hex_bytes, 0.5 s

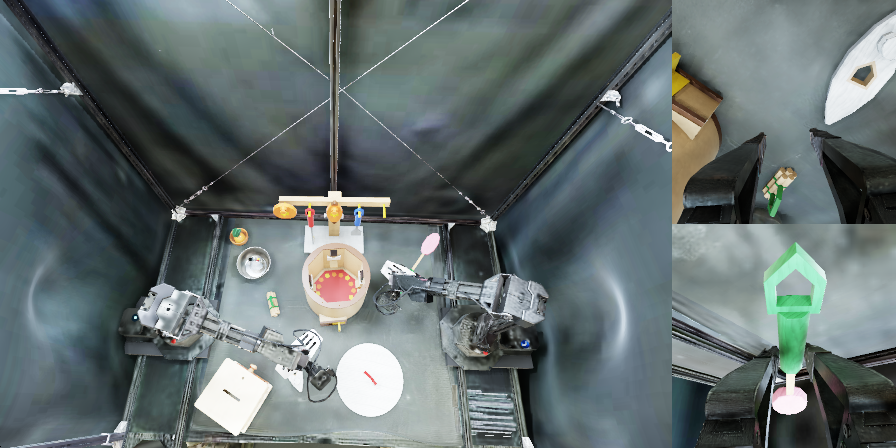R 261 1170 385, 32 87 37, -80 4 60, 18. L -90 1163 150, 4 98 21, -69 18 -70, 34. Camera 1252, 1 90 44, 100 -1 0

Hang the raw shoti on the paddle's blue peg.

800800800800800800FFF98EA2D7DC73687AAFC740
